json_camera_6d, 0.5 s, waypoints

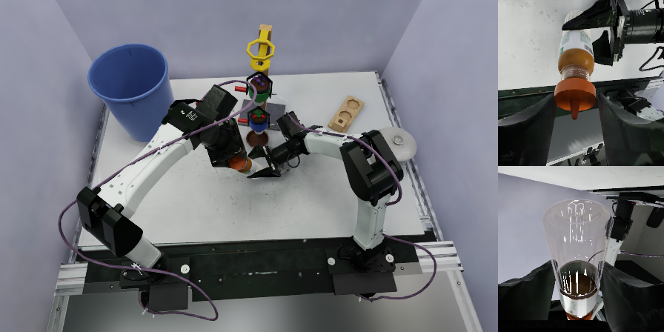R -3 10 940, -84 46 28, 39 88 -29, 51. L -36 -17 827, 32 17 93, 90 -37 -24, 48. Camera 957, 0 -47 -88
{"right": {"position": [-0.003, 0.010, 0.940], "rotation": [0.381, 0.131, 0.915, 0.385, 0.877, -0.286], "gripper": 0.051}, "left": {"position": [-0.036, -0.017, 0.827], "rotation": [-0.302, -0.915, 0.267, 0.899, -0.367, -0.239], "gripper": 0.048}}

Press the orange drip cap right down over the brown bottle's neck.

{"right": {"position": [-0.003, 0.009, 0.940], "rotation": [0.381, 0.132, 0.915, 0.385, 0.877, -0.287], "gripper": 0.010}, "left": {"position": [-0.035, -0.016, 0.830], "rotation": [-0.302, -0.915, 0.269, 0.901, -0.365, -0.232], "gripper": 0.004}}
